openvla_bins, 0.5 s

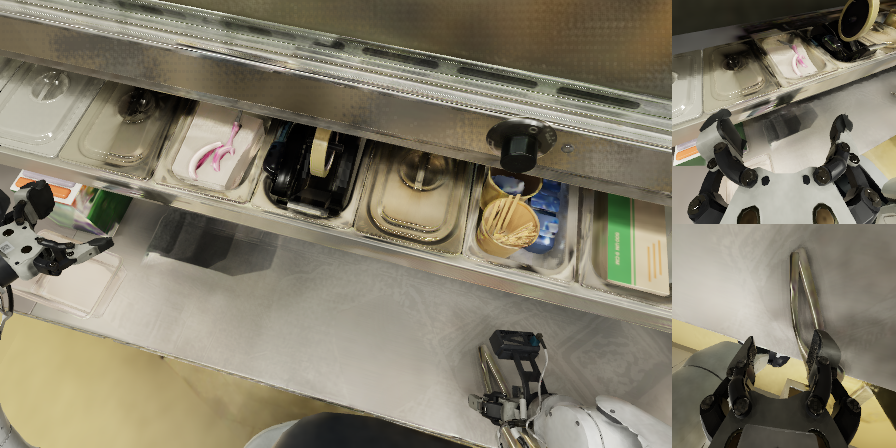R 269 305 750, -19 18 97, 98 10 17, 73. L -365 -16 627, 58 -57 58, 80 54 -26, 120. Camera 864, 0 -42 -91

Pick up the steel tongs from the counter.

140 137 125 129 124 100 156 128 128 128 128 128 128 255
